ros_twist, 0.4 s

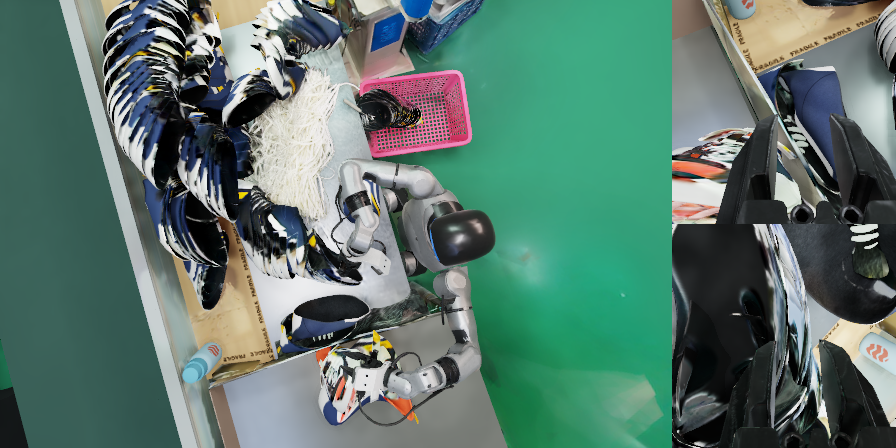R 274 31 168, 40 43 -81, 46 67 58, 24. L 331 247 279, 76 -38 -54, -44 -90 0, 30. Camera 263 -59 1322, -1 -4 -100, -96 28 0

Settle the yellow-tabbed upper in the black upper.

right_twist: {linear: {x: -0.034, y: 0.097, z: 0.040}, angular: {x: -0.08, y: -0.33, z: 0.39}}
right_gripper: {position: 0.023}
left_twist: {linear: {x: 0.000, y: 0.000, z: 0.000}, angular: {x: 0.00, y: 0.00, z: 0.00}}
left_gripper: {position: 0.030}
